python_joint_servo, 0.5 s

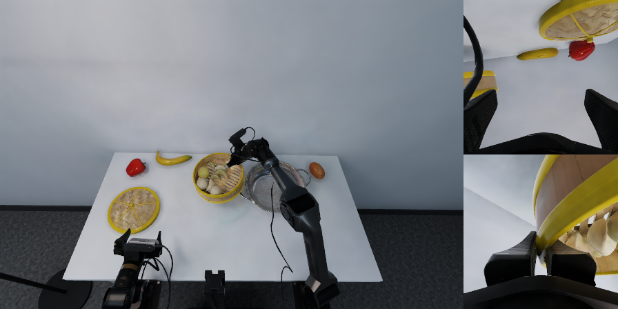R joints 25 130 -122 12 55 -25, 511 -22 147, 40 37 -84, -70 71 -2, 8. L joints -1 -1 0 3 26 3, 172 298 143, 93 2 -37, 3 99 13, 100. Camera -103 4 951, 62 -2 -78, 0 -100 2
right.servo_j([0.434, 2.272, -2.125, 0.208, 0.965, -0.432])
right.gripper.move(0.008)
left.servo_j([-0.023, -0.017, 0.007, 0.050, 0.449, 0.047])
left.gripper.move(0.100)

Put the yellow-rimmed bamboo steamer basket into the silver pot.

right.servo_j([0.168, 1.949, -1.641, 0.347, 0.773, -0.597])
right.gripper.move(0.000)
